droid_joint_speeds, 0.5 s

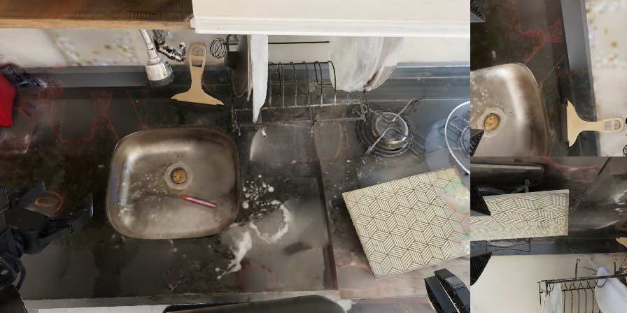R joints -40 -111 128 -123 26 11 -70, 172 -420 136, 94 22 -25, 26 0 97, 38. L joints 20 8 29 -152 -14 70 -57, 367 330 163, 76 -24 -60, -28 -96 4, 103. Camera 144 8 845, 39 -3 -92, -2 -100 2

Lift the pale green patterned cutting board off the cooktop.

[-0.07, 0.31, 0.20, 0.47, -0.15, -0.05, -0.41, 0.63, 0.00, 0.00, 0.00, 0.00, 0.00, 0.00, 0.00, 0.00]
